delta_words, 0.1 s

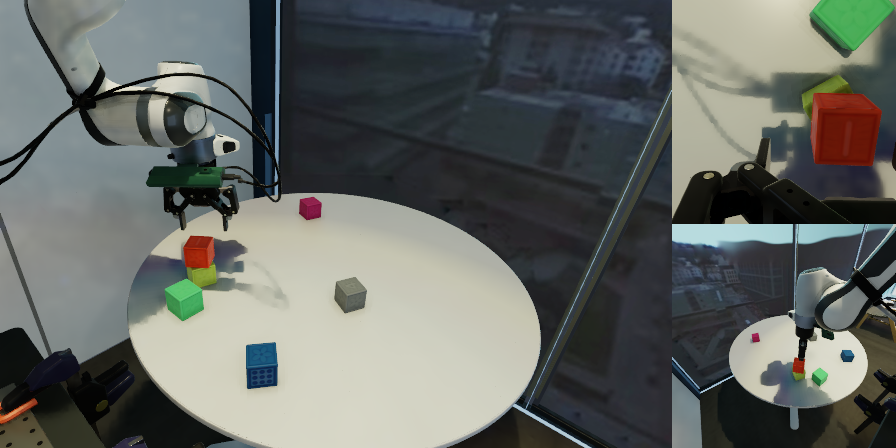R -255 433 744, 3 100 2, -100 3 -4, 88. Camera 578, 4 47 88, 100 -8 0

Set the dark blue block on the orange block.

R right 20 up 5 near 47 tipnear 1 ccw 2 tipleft 1 open 1
